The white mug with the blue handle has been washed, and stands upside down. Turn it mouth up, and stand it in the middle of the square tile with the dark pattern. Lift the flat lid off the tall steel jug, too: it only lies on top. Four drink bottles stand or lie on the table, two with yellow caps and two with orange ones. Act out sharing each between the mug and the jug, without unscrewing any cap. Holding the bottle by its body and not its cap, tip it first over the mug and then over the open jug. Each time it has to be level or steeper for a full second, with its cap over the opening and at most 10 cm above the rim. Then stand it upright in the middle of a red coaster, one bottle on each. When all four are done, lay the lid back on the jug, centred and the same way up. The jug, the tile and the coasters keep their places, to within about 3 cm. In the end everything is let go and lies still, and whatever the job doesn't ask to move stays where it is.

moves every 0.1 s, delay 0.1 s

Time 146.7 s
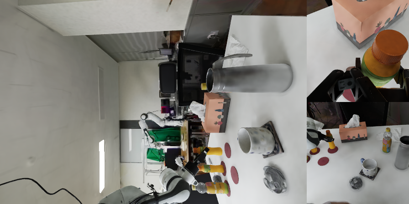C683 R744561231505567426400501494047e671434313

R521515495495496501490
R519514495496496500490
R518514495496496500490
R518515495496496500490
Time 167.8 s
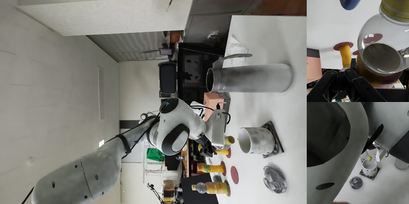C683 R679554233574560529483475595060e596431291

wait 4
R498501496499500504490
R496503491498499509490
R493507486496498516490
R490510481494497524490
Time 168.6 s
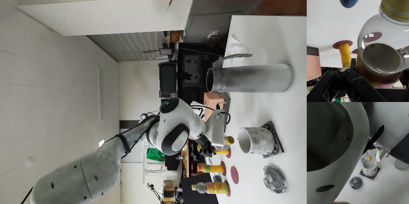C683 R679554233574560529483475595060e596430291

R486511478492496530490
R484509476491496533490
R480503473490496533490
R475499471489496532490
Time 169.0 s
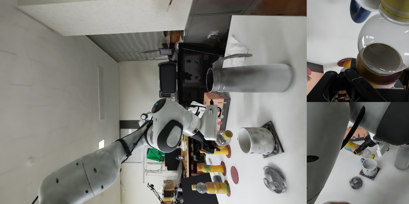C683 R677558229558577529484476596060e604428291

R468490467488496530490
R463482463487497529490
R470482469489498522490
R468469467489498517490
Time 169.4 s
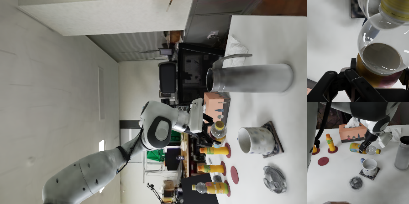C683 R670557222534591523484481597060e613424293

R465458465490497514490
R461445463491497507490
R461435463493496500490
R463433466495494491490
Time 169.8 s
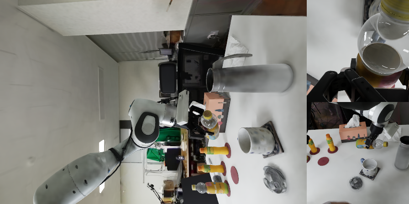C683 R661547213526595516483488598060e615420297

R467436468497494484490
R474447470499494479490
R479457471501494477490
R485469473502494476490
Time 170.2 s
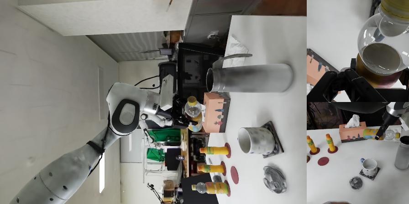C683 R651529205540590516476493597060e608417300

R490478472503494475490
R493487472503494477490
R494493473503495480490
R495496475503496484490
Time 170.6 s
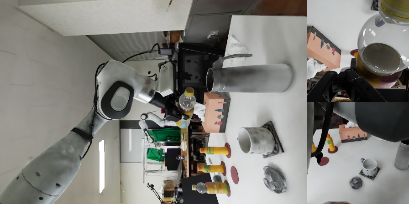C683 R646521201559577522469497595060e600422297

R497498478502498488490
R497498480502498491490
R497498482501499492490
R497498484501499494490
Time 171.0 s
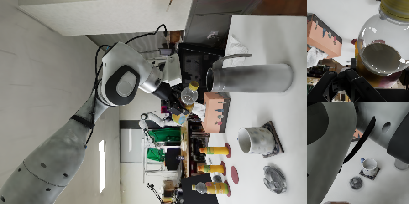C683 R645521198568569526466499594060e595430291

R498498487501499495490
R499497489501500496490
R500497491502500496490
R500497492502500496490
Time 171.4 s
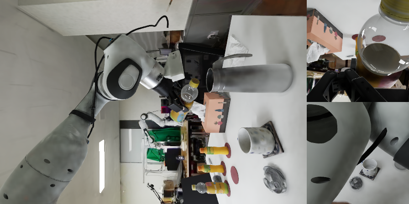C683 R644520196571565527465500594060e593434289

R499499493501500497490
R499500492
R499501493
R500501494
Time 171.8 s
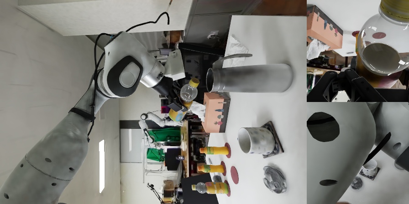C683 R644519195573562528464500593060e593435288

R500501494
R500502495
R500502496
R500502498
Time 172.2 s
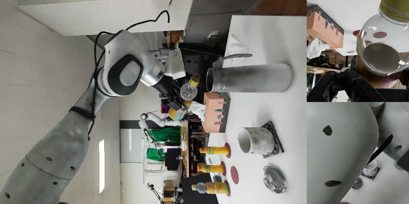C683 R644519194574562528464501593060e592436288

hold
hold
hold
hold
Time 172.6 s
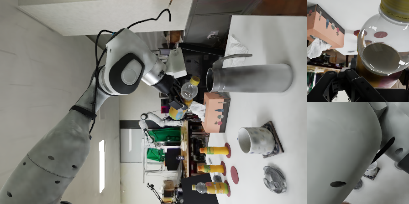C683 R644519194574561528464501593060e592437287

hold
hold
hold
R498501501
R498501500
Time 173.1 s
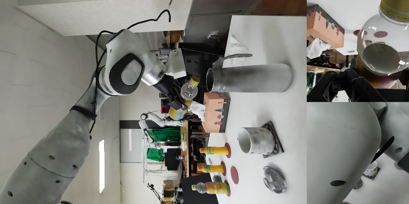C683 R644519194574561528465500594060e592437287

R505505504501500506490
R512510508501500511490
R520517513501499518490
R525521517499499524490
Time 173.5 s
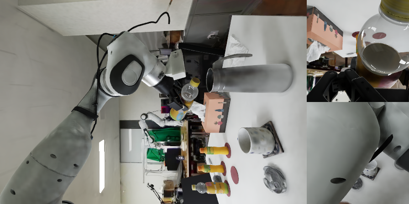C683 R646521194571564529464497593060e594437287

R525524522497497528490
R522523525496496530490
R517522528493494529490
R513521528491493528490
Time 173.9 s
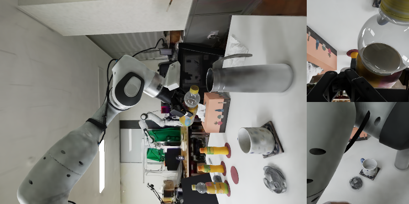C683 R656528198551580532463488592060e604432288

R511521529489491526490
R509521530488490525490
R509520530487488524490
R509518531487487523490
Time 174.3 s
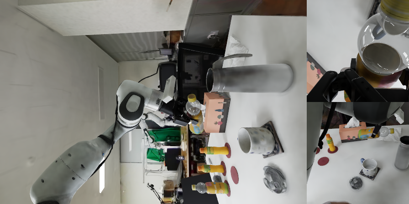C683 R663535205525593528457485589060e615426291

R510517530486486521490
R510515530485485520490
R510514530484484519490
R511512530483484518490
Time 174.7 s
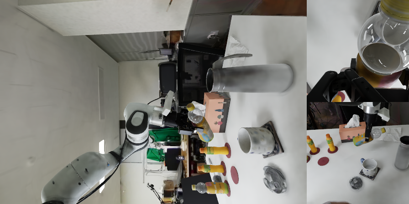C683 R670542211501598517448486584060e624421296

R512511530483483516490
R513509531483482515490
R515508531483481514490
R516507531483480513490
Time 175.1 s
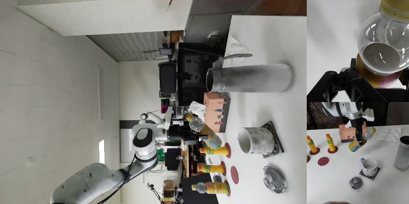C683 R677547218482598500436488576060e632418301

R519507531483480511490
R521506531483480511490
R523506531483479509490
R525505532483478508490
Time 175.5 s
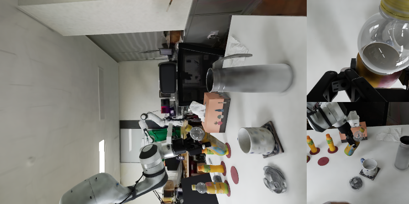C683 R685550224472594480425491566060e639417305

R528504532484478507490
R528504533485478506490
R518501525490484504490
R519502525490484503490
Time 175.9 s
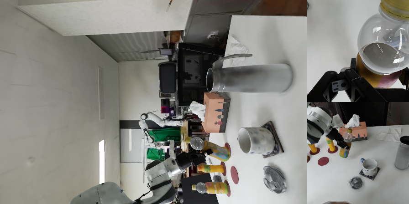C683 R697554233470584455412494548060e647417310

R521503523489483503490
R516503520491486503490
R520506525492485503490
R524509526491483504490
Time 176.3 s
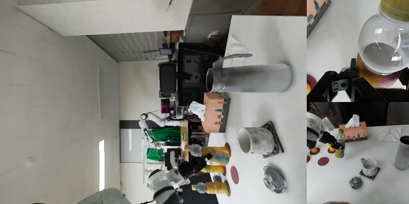C683 R706554238476578442406497535060e652417314

R520509522491485503490
R523512525491485503490
R525513525491484503490
R523513523492485503490
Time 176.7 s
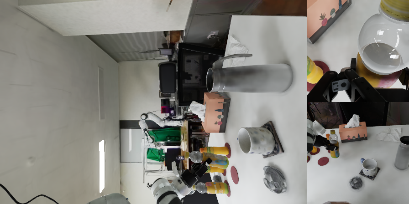C683 R716555244485571431402499520060e657419316

R525514524492485502490
R528515525491484502490
R525514522492485502490
R527516523493486501490
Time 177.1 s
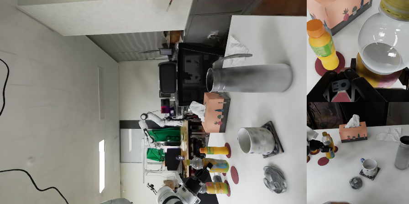C683 R725558251497564423400500505060e662421318

R527516521494488501490
R521515517496491501490
R517515516497493502490
R514515514499495502490
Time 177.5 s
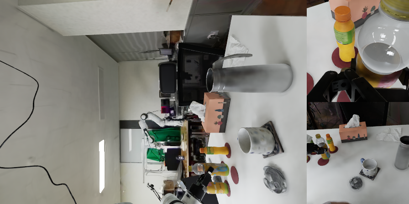C683 R734561256506558419400501494060e667425320

R511514513499497502490
R507512511500498502490
R504512510
R502513509
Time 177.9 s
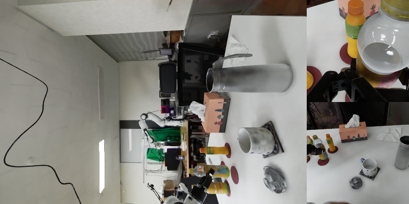C683 R739563259508557418400501491060e670427321

R500513509
R500513510
R499514510
R498515509
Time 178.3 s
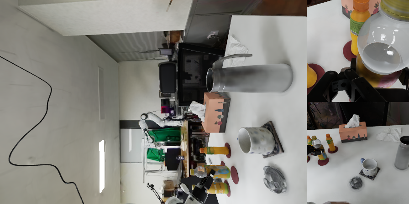C683 R741564260508557418400501491060e671429321

R496514508
R495512507
R494509506
R493507505
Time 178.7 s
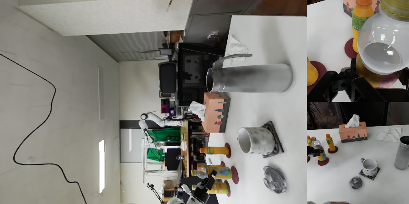C683 R742566261508557418400501491060e673431320

R493506505
R493506506
R493506505
R494504505
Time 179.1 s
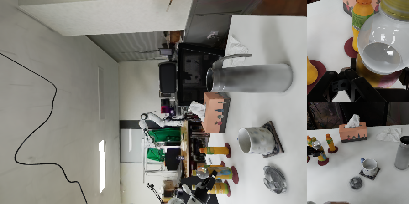C683 R742567261508557418400501491060e673431320

R494502503
R496500502
R497498501
R498498501
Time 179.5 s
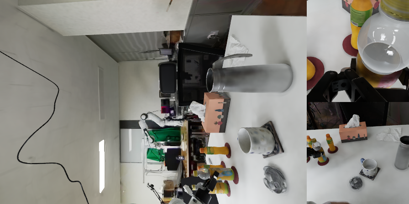C683 R741569262508558419400500491060e673432320

R499497500
R499497500
R499497500
R499497500
R500497500
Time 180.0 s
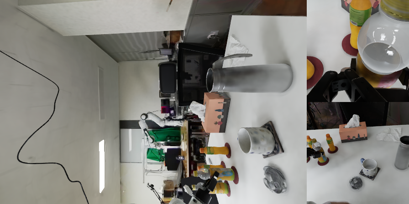C683 R741569262507558419400500491060e673431320

R500497500
R500497500
R500497500
R500498500
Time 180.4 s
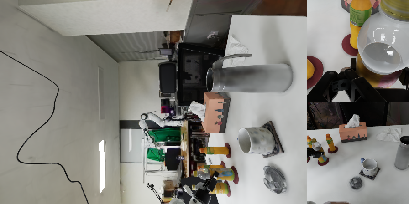C683 R741569262507558419400499491060e673431320

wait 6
R501503500
R501506499
R502508499
R502510498
R503511498
R503513498
R503513498500500500524
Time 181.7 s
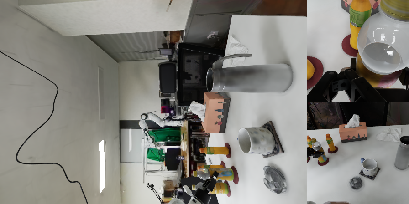C683 R741568262507558419400499491060e673431320

R503513498500500500524
R503512498500500500524
R503512498500500500517
R503512498500500500506
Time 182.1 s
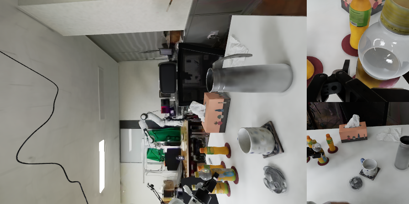C683 R741568262507558419400499491079e673431320

R504511498
R504510497
R505507497
R504503497
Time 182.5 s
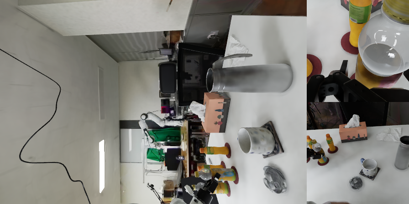C683 R741571262506558419400498491084e674433320

R503500498
R501498499
R500497500
R498491510502499502500
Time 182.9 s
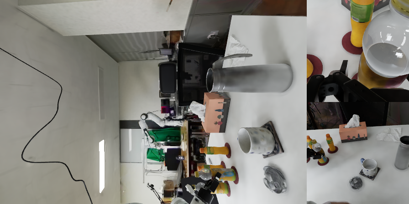C683 R742572262506558419400499491084e675434320

R497484519504499504500
R492473531510499510500
R485462541516500514500
R476452543521500516500
R467447541524500515500
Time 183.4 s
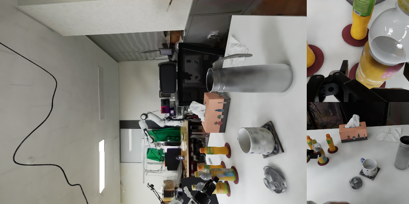C683 R742570267502563422401492491084e674432321

R453449530526500512470
R443453522528500510470
R437464511527501507472
R437473505525501504487
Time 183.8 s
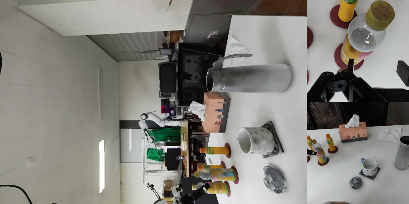C683 R732556277489581443403479489061e661417324

R446481503520501501500
R449488502519502499500
R450493502519503497500
R454494501518503497500
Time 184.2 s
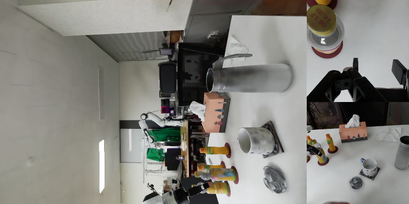C683 R717552275485591462403478488054e649410325

R454496497517504495500
R454498496516504493500
R455499496515505492500
R454502495514505492500
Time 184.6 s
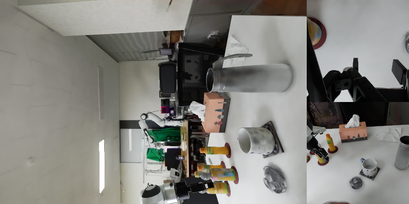C683 R704554273486597480402483489054e642407324

R454504494512506491500
R455506493511507491500
R468501497506505492500
R469503496505506493500
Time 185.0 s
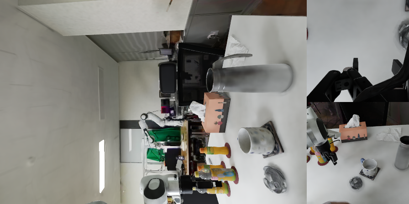C683 R690558270491600495401491494054e636407321

R470507496504507492500
R465511494505508492500
R471509495503507493500
R471514493502508493500
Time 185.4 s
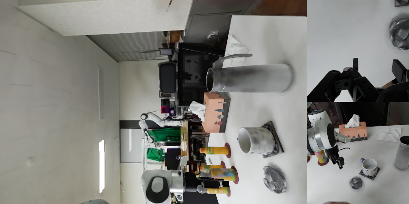C683 R680561268496600501400496501054e632407319

R471518492501509494500
R468523490501510494500
R473519491501508495500
R475519490499508496500
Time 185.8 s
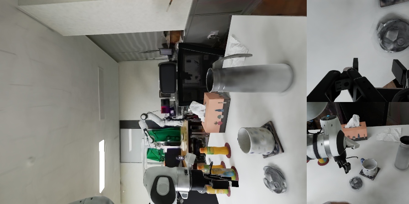C683 R671567266499600503401499510054e629408314

R479517490498508498500
R480515490498507499500
R483513492497507500500
R489510493497506499500
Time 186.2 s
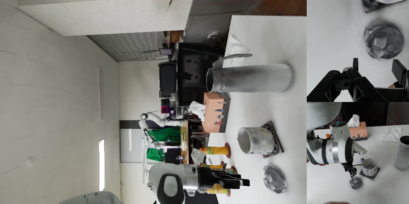C683 R663572264500600503402500517054e628411309

R492507493497505499500
R495506494498504499500
R495505494498504499500
R496504493498504499500
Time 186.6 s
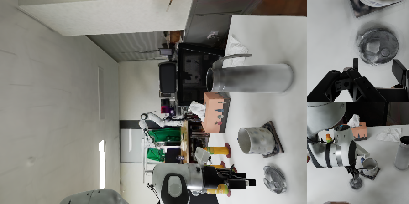C683 R659575263499600503402499521054e629413307

R496504492497503499500
R496505492497503500500
R498504493498503499500
R501502494498502499500
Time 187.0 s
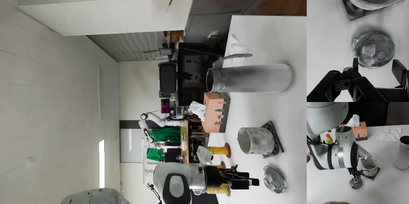C683 R657577262499600502403498523054e629413306

R503500494
R503499494498502499500
R503499495
R503499495
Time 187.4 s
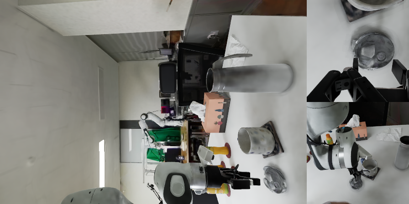C683 R657577262498600502403498524054e629414306

R502500496
R501500498
hold
hold
